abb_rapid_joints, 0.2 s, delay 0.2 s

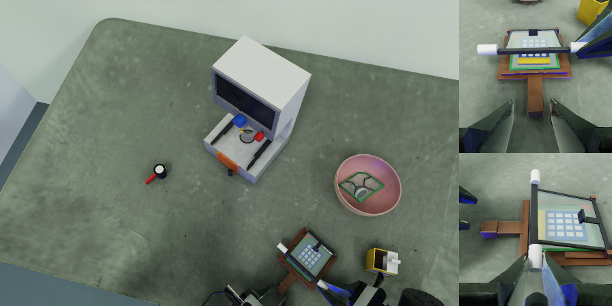R joints 1 74 16 4 -47 -42, 237 -176 41, 36 72 -59, 86 -50 -8, 12. L joints -78 109 43 26 -40 -26, 198 -79 42, 74 -43 -52, -51 -86 -2, 33. Camera 159 7 787, 40 10 -91, 24 -97 -1
T_ROB_R: MoveAbsJ [0.7,74.2,16.4,3.6,-46.6,-41.7], vmax, fine, tool0;
T_ROB_R: g_MoveTo 11.8;
T_ROB_L: MoveAbsJ [-78.0,108.6,42.8,25.8,-40.3,-25.9], vmax, fine, tool0;
T_ROB_L: g_MoveTo 32.9;

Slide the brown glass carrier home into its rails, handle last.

T_ROB_R: MoveAbsJ [1.9,80.3,12.7,15.3,-45.7,-40.1], vmax, fine, tool0;
T_ROB_R: g_MoveTo 6.2;
T_ROB_L: MoveAbsJ [-78.0,108.3,43.0,26.8,-41.3,-25.3], vmax, fine, tool0;
T_ROB_L: g_MoveTo 31.7;
